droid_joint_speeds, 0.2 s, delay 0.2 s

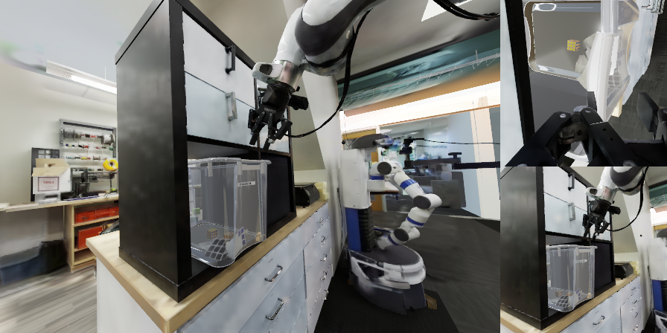R joints 15 1 -13 -101 -1 131 -88, 687 17 328, 47 0 -88, -88 1 -47, 46. Camera 442 428 243, 57 -82 4, -82 -57 -6

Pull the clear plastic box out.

[0.00, 0.27, -0.02, 0.16, 0.04, 0.01, 0.01, 0.48]
